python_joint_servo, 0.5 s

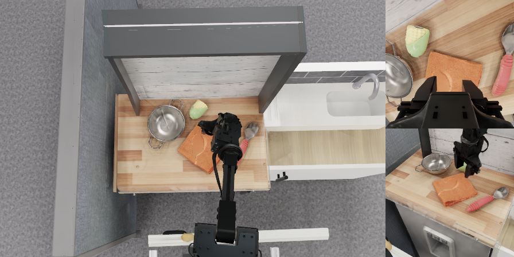R joints -7 12 21 16 51 8, 326 -10 72, 8 17 -98, -43 -89 -19, 38. Camera 144 48 996, 21 0 -98, -3 -100 0
arm.servo_j([-0.116, 0.214, 0.367, 0.284, 0.898, 0.148])
arm.gripper.move(0.038)

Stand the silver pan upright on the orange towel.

arm.servo_j([0.041, 0.289, 0.299, 0.448, 0.861, 0.090])
